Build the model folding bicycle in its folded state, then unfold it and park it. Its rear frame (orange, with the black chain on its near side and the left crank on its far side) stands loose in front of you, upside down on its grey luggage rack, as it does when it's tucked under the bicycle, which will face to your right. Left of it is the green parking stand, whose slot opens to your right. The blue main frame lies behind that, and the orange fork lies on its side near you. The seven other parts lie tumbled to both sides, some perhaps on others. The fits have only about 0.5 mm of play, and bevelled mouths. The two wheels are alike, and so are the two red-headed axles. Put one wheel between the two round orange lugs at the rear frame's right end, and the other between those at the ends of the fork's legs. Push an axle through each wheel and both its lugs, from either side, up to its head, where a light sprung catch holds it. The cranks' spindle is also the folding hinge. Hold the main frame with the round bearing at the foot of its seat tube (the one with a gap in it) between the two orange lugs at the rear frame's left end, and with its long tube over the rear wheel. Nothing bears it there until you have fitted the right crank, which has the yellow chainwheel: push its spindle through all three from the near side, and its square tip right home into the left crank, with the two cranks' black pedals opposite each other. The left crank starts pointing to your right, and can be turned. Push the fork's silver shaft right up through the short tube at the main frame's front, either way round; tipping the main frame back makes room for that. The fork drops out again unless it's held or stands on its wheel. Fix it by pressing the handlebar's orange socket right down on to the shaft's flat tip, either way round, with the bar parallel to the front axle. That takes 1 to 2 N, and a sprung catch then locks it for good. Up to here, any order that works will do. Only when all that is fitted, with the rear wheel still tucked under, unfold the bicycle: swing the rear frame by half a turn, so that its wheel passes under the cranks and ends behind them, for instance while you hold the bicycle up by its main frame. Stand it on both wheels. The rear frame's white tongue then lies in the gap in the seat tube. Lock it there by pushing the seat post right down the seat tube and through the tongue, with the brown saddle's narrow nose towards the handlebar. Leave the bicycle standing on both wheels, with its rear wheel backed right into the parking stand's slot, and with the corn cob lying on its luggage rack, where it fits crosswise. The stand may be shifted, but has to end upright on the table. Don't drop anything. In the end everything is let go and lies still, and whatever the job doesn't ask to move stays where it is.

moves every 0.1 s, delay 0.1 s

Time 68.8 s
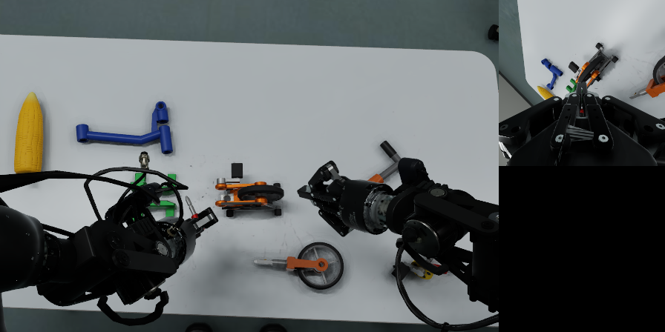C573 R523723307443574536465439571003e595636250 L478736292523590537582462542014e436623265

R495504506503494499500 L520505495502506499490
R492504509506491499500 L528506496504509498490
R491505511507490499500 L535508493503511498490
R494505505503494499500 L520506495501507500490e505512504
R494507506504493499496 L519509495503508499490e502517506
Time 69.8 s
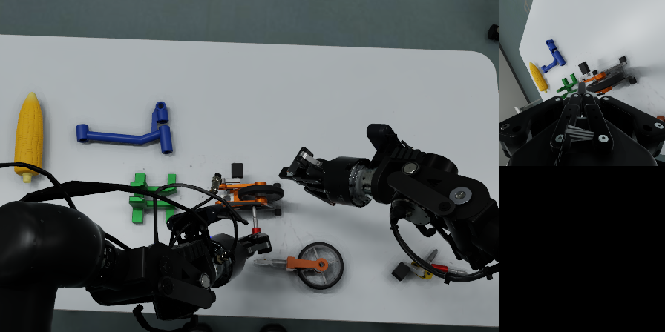C573 R514728316434569530443428539000e586644259 L503744288544582537587451506014e447636269

R490522509508484499500 L498509501
R492525507509484500500 L497501505
R494528504508484500500e481534506 L498501505
R497519501504491500500 L498501504e488506502
R495515501503495501500 L498501503e485508502
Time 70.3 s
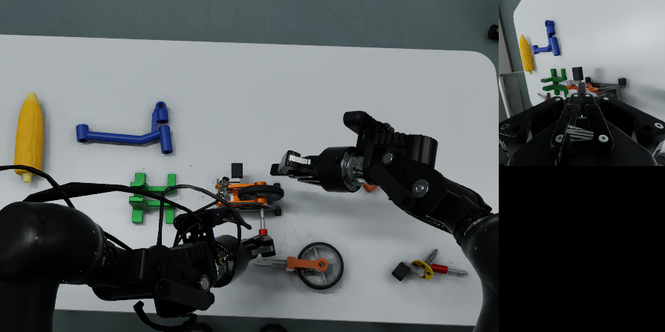C573 R510738320427566520435425509000e577656264 L505747288547581536586449502014e444642270

R494516501504493500500 L495502502
R494517500503494500500 L496501502
R494514500502495500500 L497501501
R497510499501497500500 L498501501e491506501
R496508499 Le489507501
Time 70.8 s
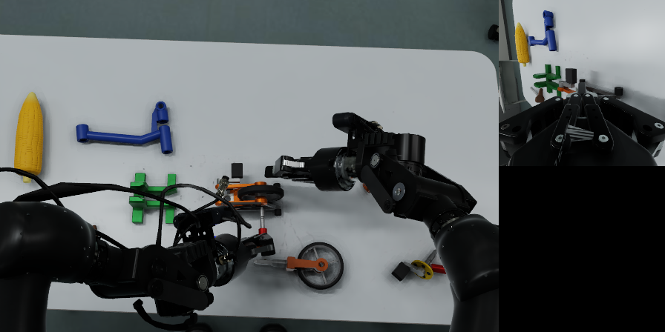C573 R508745321425564516435424498000e571664265 L505747289546581536586450502014e441645271

R496507498 L498501501
R494506497
R495506498
R495506498 Le490507500
R496504499 Le488508500
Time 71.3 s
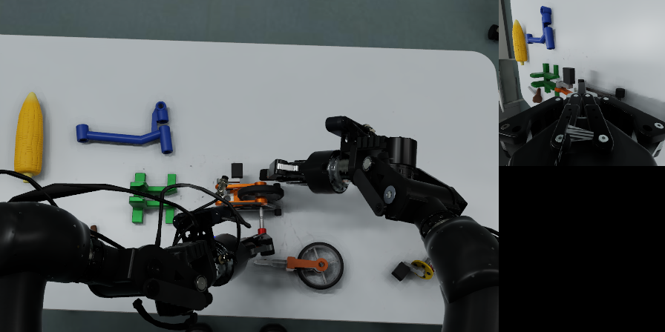C573 R505747320425564516435424498000e568667265 L505747289546581536586450502014e439646271

R498502499 L497502500
hold
hold
hold
hold
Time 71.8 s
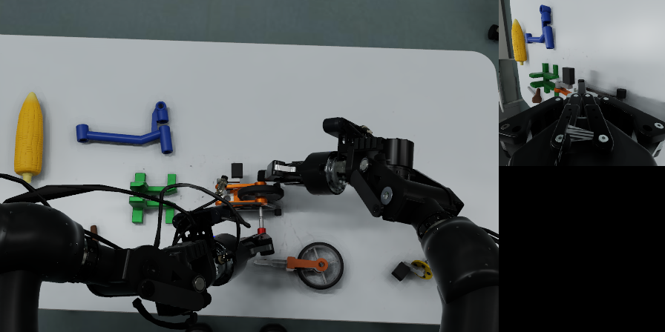C573 R505748320425564516435424498000e568667265 L504748289546581536586450503014e437648271

hold
hold
hold
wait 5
Le492506500
L500500500e490507500
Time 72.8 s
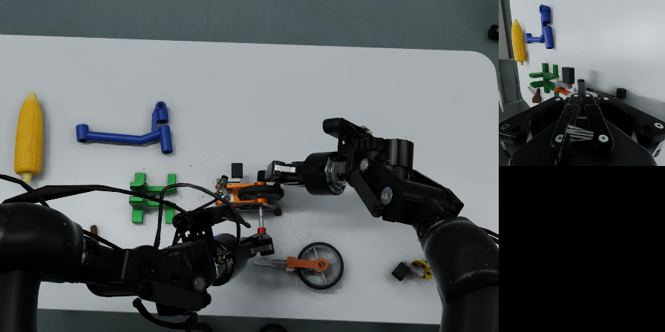C573 R505748320425564516435424498000e568667265 L504747289546581537586450502014e436648271

L499502500499500500490
hold
L501499502
hold
Le491507499
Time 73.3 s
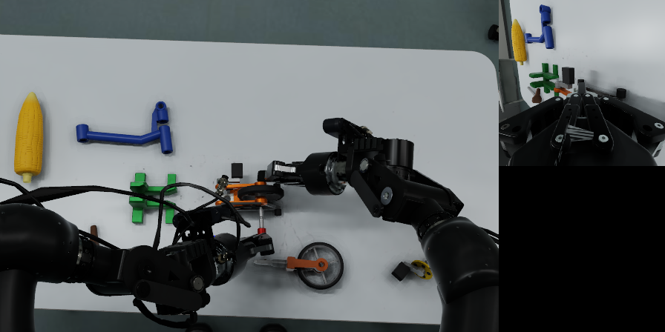C573 R505748320425564516435424498000e568667265 L504748289546581536586450502014e434650271

Le490508499
L498502500
hold
L500499501499501500490
hold
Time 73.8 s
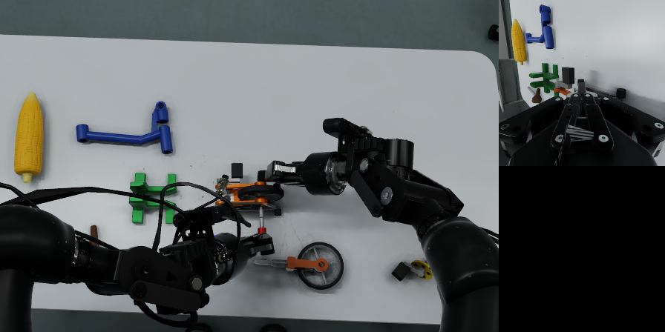C573 R505748320425564516435424498000e568667265 L504748289546581535586450502014e432652271

L499499503e493507499
Le493508499
L499502499
hold
L501499504
